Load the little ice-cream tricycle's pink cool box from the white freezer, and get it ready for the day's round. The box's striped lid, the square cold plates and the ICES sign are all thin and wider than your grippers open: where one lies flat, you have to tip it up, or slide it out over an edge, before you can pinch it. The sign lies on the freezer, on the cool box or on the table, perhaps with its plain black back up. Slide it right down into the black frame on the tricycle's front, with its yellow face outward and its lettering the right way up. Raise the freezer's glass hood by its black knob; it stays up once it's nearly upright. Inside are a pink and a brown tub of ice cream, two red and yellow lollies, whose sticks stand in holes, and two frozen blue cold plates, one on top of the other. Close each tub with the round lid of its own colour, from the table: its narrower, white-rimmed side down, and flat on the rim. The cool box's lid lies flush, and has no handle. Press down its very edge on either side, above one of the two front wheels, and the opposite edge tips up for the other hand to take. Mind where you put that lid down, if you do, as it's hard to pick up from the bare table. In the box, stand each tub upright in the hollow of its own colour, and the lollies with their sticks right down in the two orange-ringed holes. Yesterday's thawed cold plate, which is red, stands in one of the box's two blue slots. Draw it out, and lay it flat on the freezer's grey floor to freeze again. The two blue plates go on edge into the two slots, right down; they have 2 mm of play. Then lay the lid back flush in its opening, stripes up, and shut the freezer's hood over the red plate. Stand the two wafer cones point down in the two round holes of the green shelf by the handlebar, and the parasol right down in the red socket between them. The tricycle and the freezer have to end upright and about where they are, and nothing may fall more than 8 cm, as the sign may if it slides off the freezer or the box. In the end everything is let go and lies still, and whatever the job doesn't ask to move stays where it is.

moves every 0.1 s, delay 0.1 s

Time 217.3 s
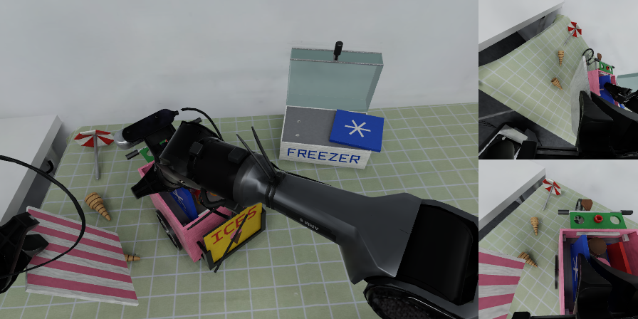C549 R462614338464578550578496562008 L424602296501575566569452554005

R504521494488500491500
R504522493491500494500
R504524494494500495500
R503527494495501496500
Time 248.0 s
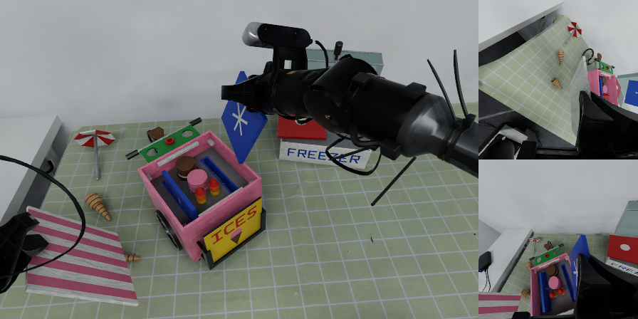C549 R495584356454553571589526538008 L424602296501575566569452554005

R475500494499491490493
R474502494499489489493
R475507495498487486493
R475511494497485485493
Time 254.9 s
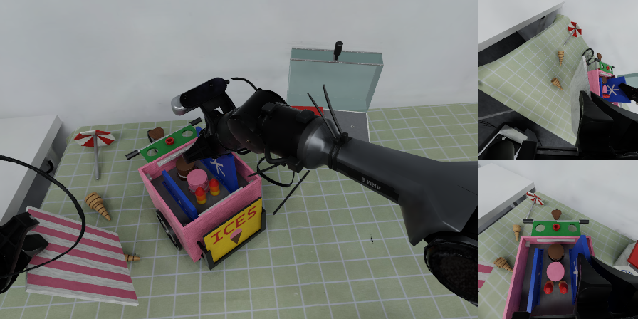C549 R480610353459572556578496562008 L424602296501575566569452554005

R503493496504501504493
R503494495505501505493
R503494497504500504493
R502494498502500502493
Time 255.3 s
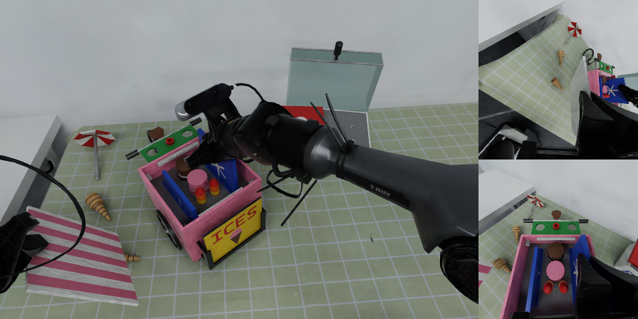C549 R481611352457568559579496562008 L424602296501575566569452554005

R501493499
R501491499
R501492500
R501492500
R501492500
R501493500
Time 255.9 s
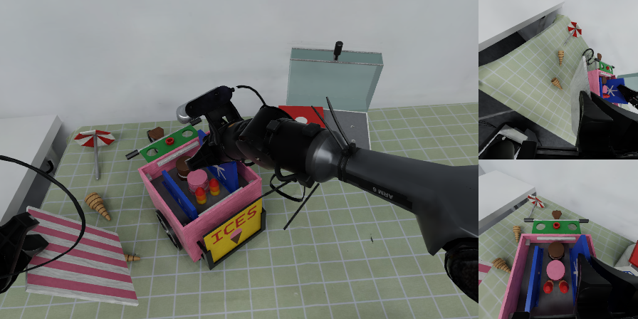C549 R481611351456567560578496562008 L424602296501575566569452554005

R501495500
R500497500
hold
hold
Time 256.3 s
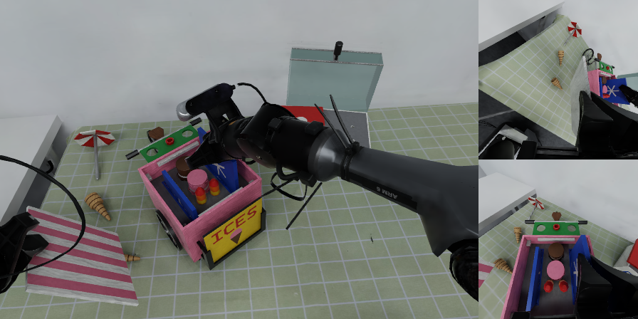C549 R481609351456567560578496562008 L424602296501575566569452554005

hold
R500503500500500501509
R501506499
R500507499
R500510499
R501512499500500501500
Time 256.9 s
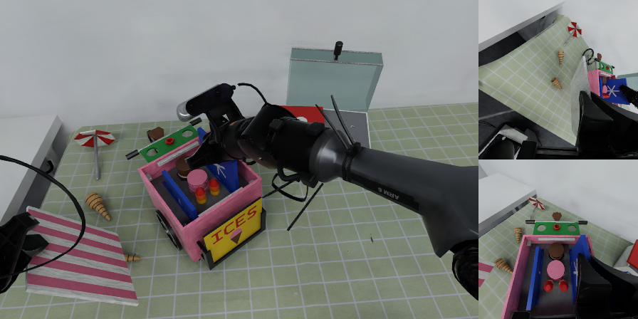C549 R481609351456566560578496562008 L424602296501575566569452554005

R501512499
R501513500497501499500
R501513501494501496500
R501514502492501494500
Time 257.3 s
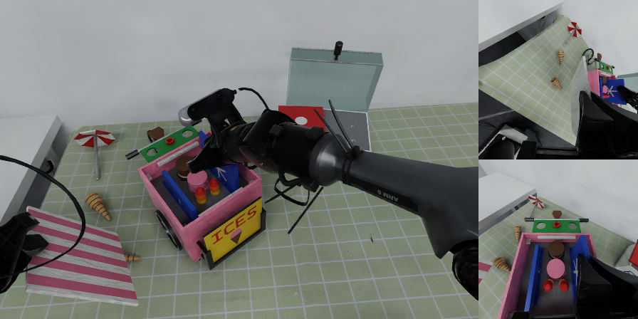C549 R481611351456567560578496562008 L424602296501575566569452554005

R501518501490501492500
R502520501488501492500
R503521500488501492500
R503522500488501492500
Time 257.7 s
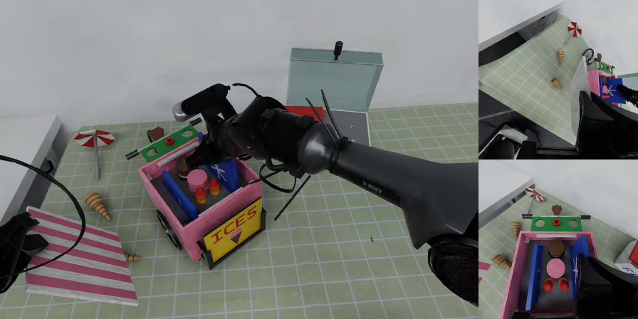C549 R481612351461574555578496562008 L424602296501575566569452554005

R503524499487501491500
R503524498488501491500
R504524498491501493500
R504524498494501496500
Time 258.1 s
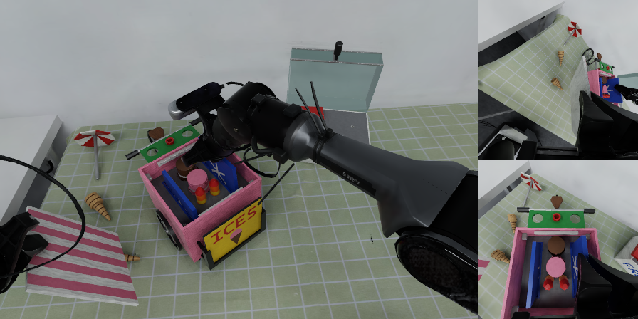C549 R481614351466582547578496563008 L424602296501575566569452554005

R502523499496501498500
R502523500496501499500
R502522500497501499500
R502523500497501499500
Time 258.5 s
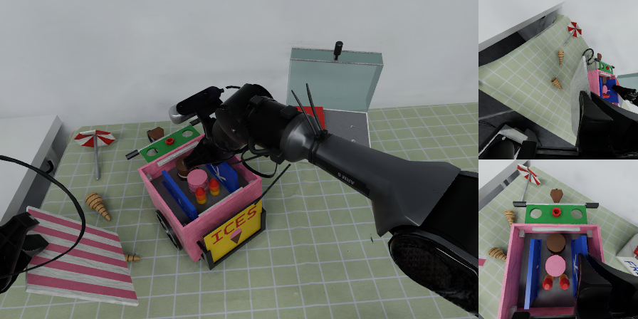C549 R481617351468583545578496563008 L424602296501575566569452554005

R501523501
R500520501
R501517501
R501514501
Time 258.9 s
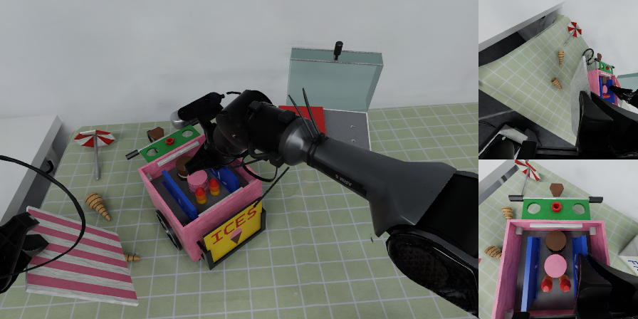C549 R482619351468584544578496563008 L424602296501575566569452554005

R501513501
R501512502
R500512502
R500511501
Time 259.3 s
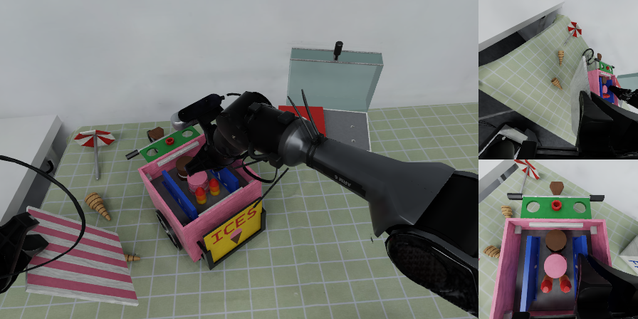C549 R482621351469584544578496563008 L424602296501575566569452554005

R501507501
R501505500
R501505500
R501505500
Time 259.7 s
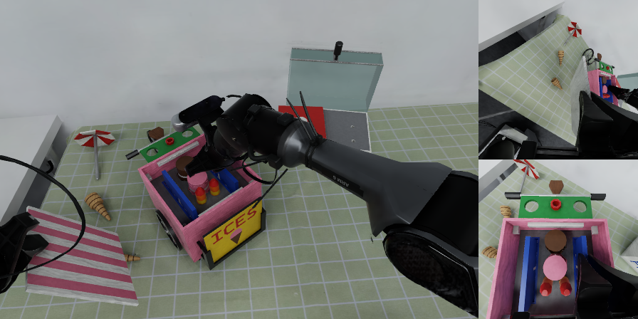C549 R481621351468584544578497562008 L424602296501575566569452554005

R501505499
R501504499
R501504499
R501504499
R501504499
R501504499
R501504499
R501503499
R501503499499500499514
R501503499499500499507
hold
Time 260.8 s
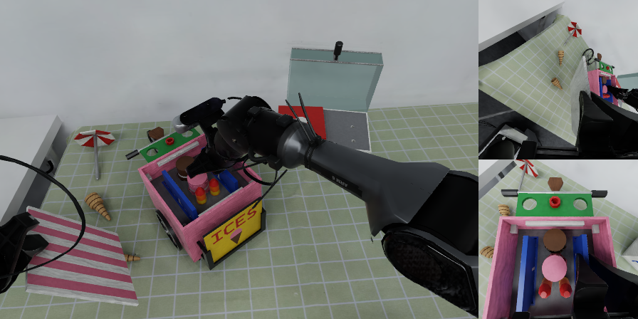C549 R482624351469585543578497562016 L424602296501575566569452554005

R498491500
R498489501
R498489501
R498490501
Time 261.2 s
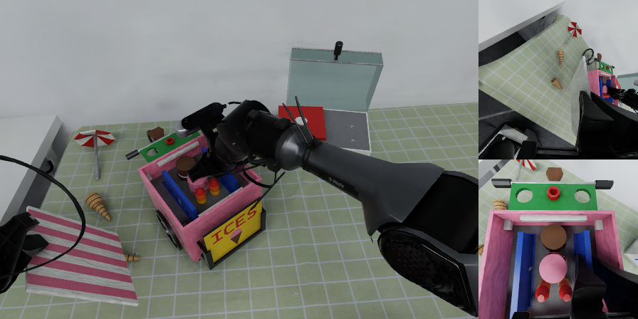C549 R482625351470586542578497562016 L424602296501575566569452554005

R500484497
R502480493
R504479490
R506481489
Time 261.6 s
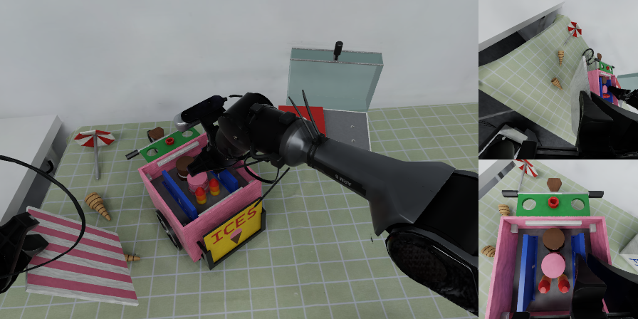C549 R483619350469584544579497562016 L424602296501575566569452554005

R512484502502502500540
R518486515504504499540
R522486525505506499540
R527485534507508499521
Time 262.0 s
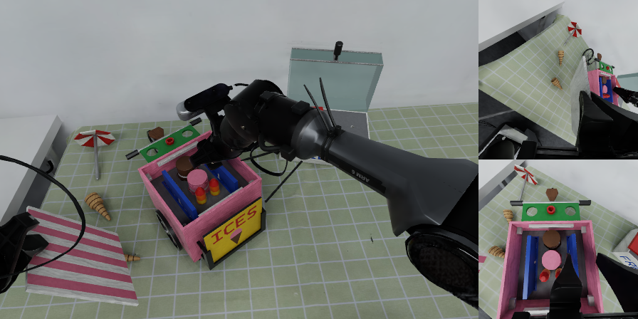C549 R486614351469583546580496560055 L424602296501575566569452554005

R528483537508509499508
R526486536508509499500
R525493537507509498500
R526501538507509497500
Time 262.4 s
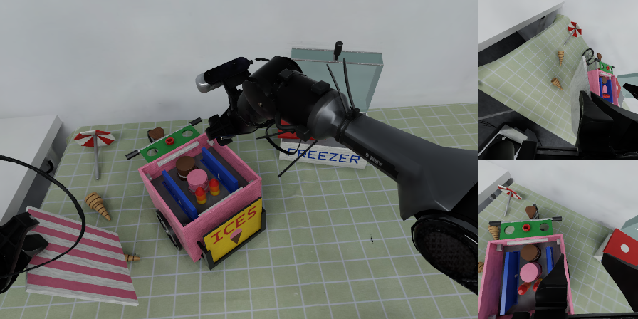C549 R494607362473579556585492552069 L424602296501575566569452554005

R526506537506508497500
R526511538506508497500
R524512540507508498500
R521513539508508498500
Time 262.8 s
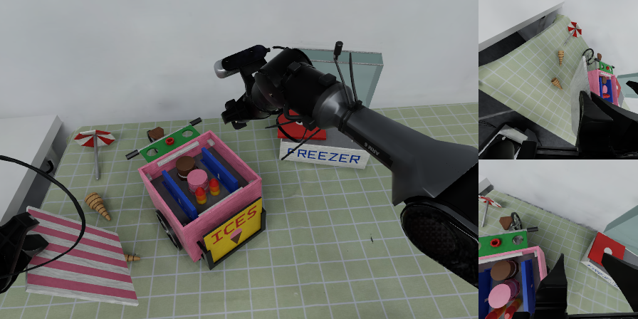C549 R503608375482575564590487541069 L424602296501575566569452554005

R521515539508508498500
R521517539508507498500
R521517537508507498500
R522519537508507497500
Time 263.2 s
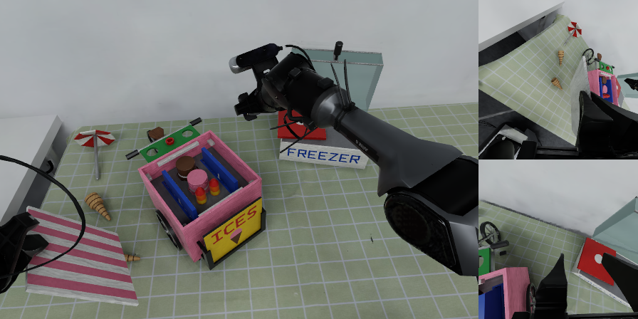C549 R510612385489571569593483533069 L424602296501575566569452554005

R522521537508507497500
R520521535507507498500
R519524531507507498500
R518525526506507498500
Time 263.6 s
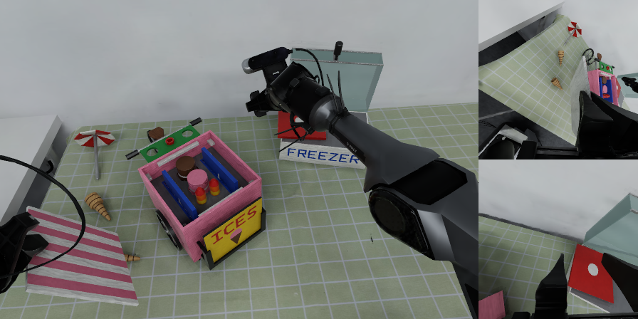C549 R518620397498566575595479522069 L424602296501575566569452554005

R515524522506506498500
R512521519505505498500
R508514514504503498500
R505513509503502499500
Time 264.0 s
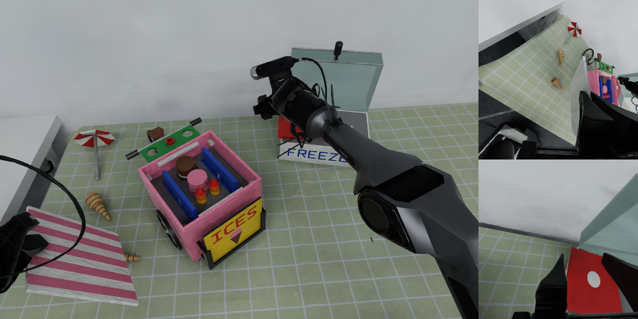C549 R522626402504563578596476514069 L424602296501575566569452554005

R503513505
R503514504
R503516503
R503517502500500498500
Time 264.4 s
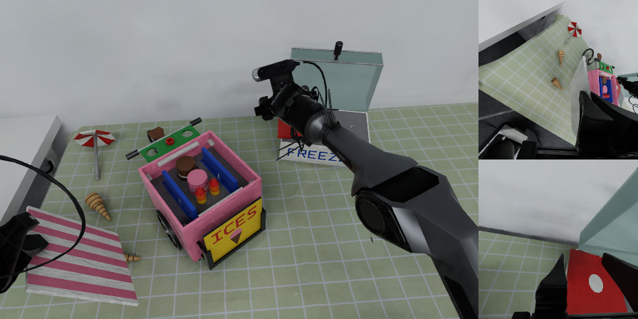C549 R523628404505561579597477512069 L424602296501575566569452554005

R503517502
R503518502
R502516501
R502513501
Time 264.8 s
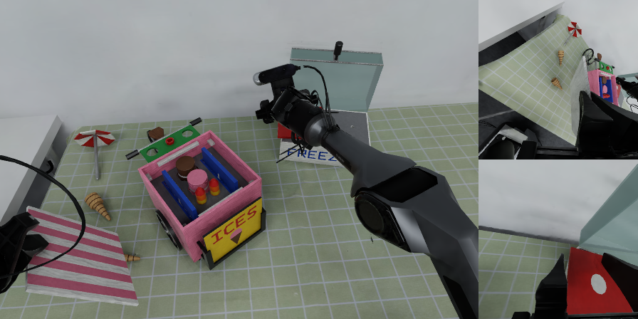C549 R524631404506561579597476511069 L424602296501575566569452554005

R501511501
R501509502
R501508501
R501508501
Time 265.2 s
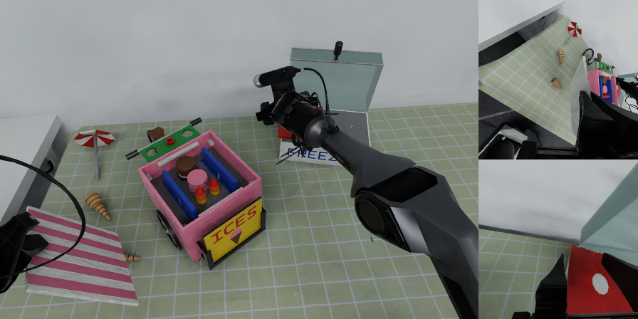C549 R524632404506561579596476511069 L424602296501575566569452554005

R501507501
R501505501
R500503500
R500500500
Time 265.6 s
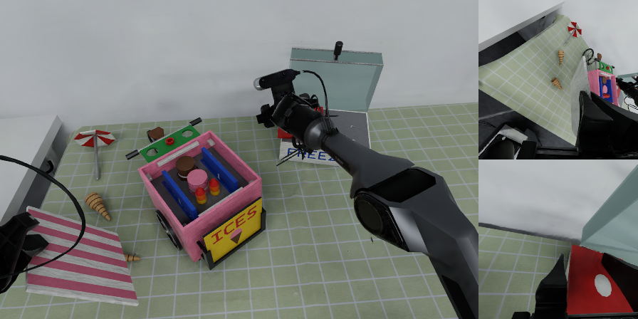C549 R524634404506561579596475512069 L424602296501575566569452554005

hold
hold
R506499499
R511499497
R517497496
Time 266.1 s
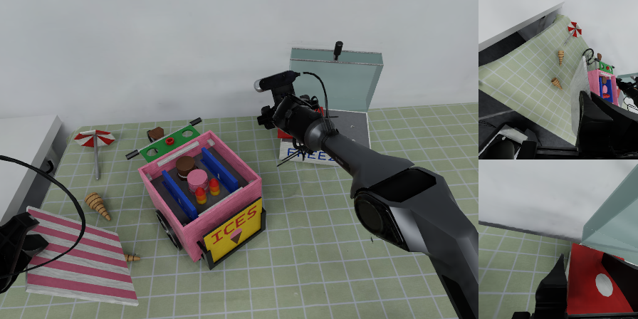C549 R525635404506562579596475512069 L424602296501575566569452554005

R519491496
R515490498
R514491498
R514492498
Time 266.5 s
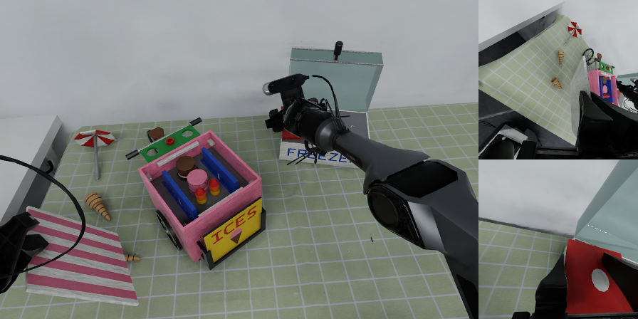C549 R529636402505562579596475513069 L424602296501575566569452554005

R514493498
R514493498
R513493499
R514494499501503499500
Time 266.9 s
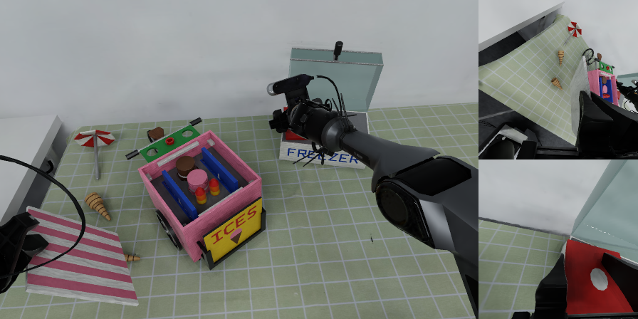C549 R531635401504561579596476514069 L424602296501575566569452554005

R516495498500503499500
R517496498500503499500
R515497499
R511496500
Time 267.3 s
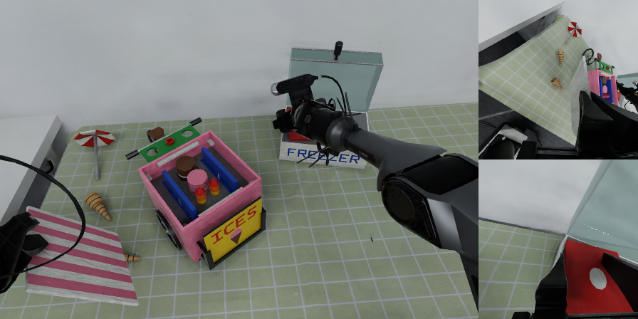C549 R533635400505561579596476513069 L424602296501575566569452554005

R508497500
R507497500
R507496500
R507497500
R506497500
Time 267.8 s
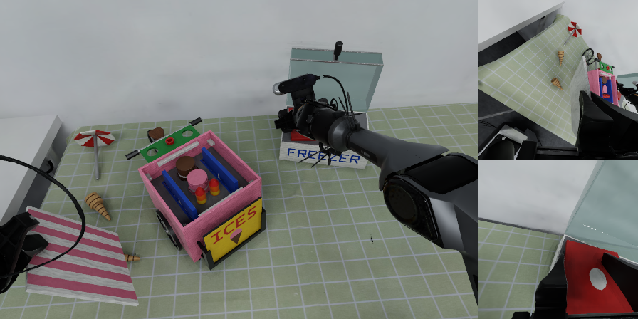C549 R534635400505561579596476512069 L424602296501575566569452554005

R505497500
R503497500
R501497500
R499498500
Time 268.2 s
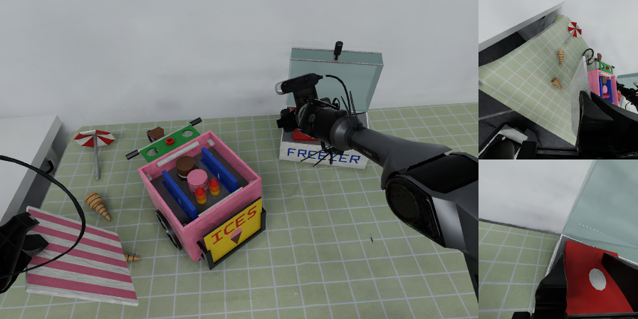C549 R536634400506561579596475511069 L424602296501575566569452554005

R499498500
R499498500
R498499500
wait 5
R495499502
R492499504
R493500509
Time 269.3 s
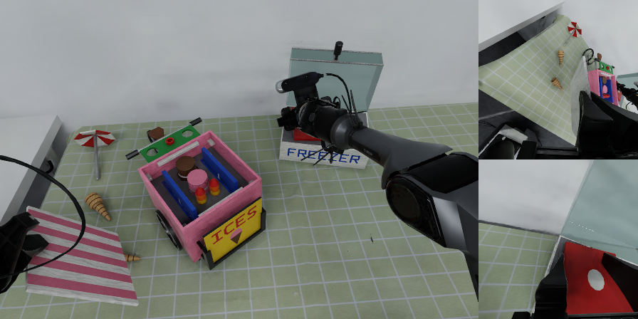C549 R536633401507560580596475510069 L424602296501575566569452554005

R496506511
R499511509
R502512507
R507511503
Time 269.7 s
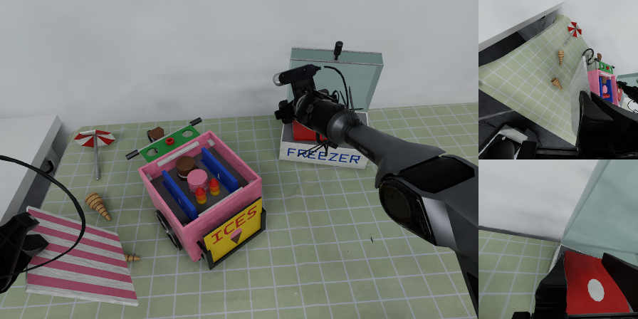C549 R535631405506559580596475511069 L424602296501575566569452554005

R510509500
R509509499
R507507497
R506504497
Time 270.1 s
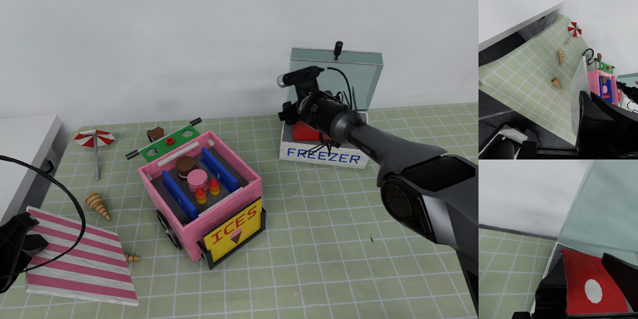C549 R538632404507560579596474511069 L424602296501575566569452554005

R506504498
R506504499
R505504499
R504504499
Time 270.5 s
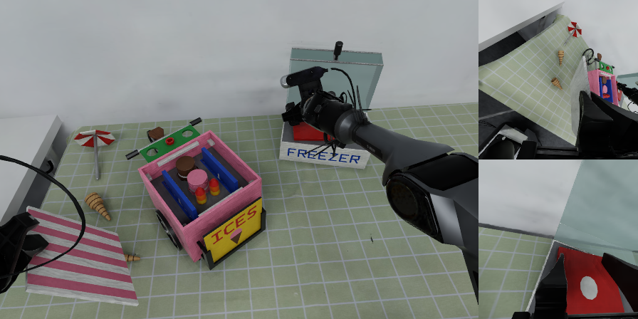C549 R539632404507561579596474511069 L424602296501575566569452554005

R502504500
R500504500
R500504500
R500504500
R500504500
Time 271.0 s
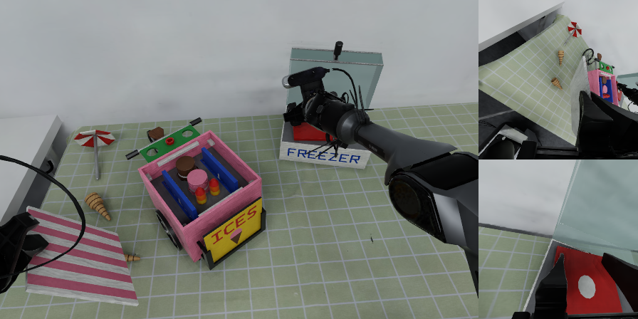C549 R540632403507560579596475511069 L424602296501575566569452554005

R500504500
R500504500
R500504500
R500503500
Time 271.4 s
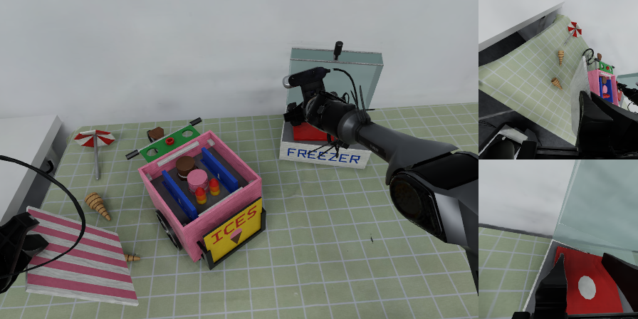C549 R540632404506560580596475511069 L424602296501575566569452554005

R500503499
R500503499
R500503500
R500503500
R500502499
R500502499
R500502500
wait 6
R492501501
R484500502
R482501503
R480502502
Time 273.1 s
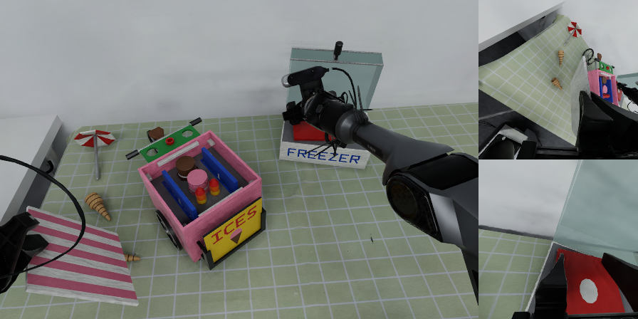C549 R539632405507560580596475510069 L424602296501575566569452554005

R483505500
R489508499
R498504499
R503499499
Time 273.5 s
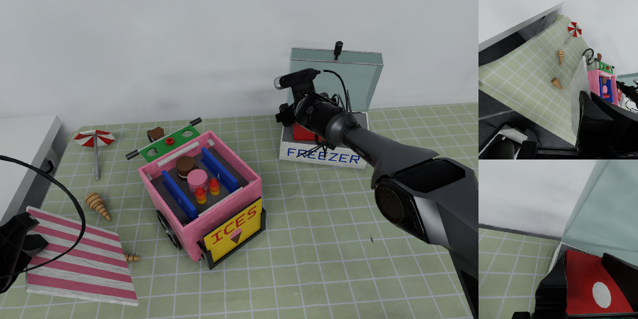C549 R536634405507561579596475511069 L424602296501575566569452554005

R506499498
R507498496
R509498496
R510498496
